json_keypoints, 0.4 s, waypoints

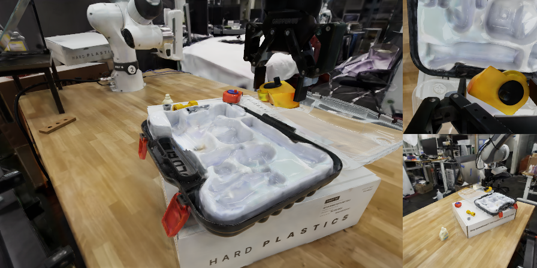R 525 -257 223, 1 -2 -100, 28 96 -1, 73. Camera 196 -368 330, 67 55 -50, 64 -77 0
{"arm": {"points": [524.3, -255.5, 343.1, 512.2, -302.0, 223.8, 537.9, -212.8, 222.5]}}

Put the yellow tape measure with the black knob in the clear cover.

{"arm": {"points": [601.4, -335.5, 328.2, 596.6, -361.8, 208.3, 605.3, -309.6, 208.2]}}
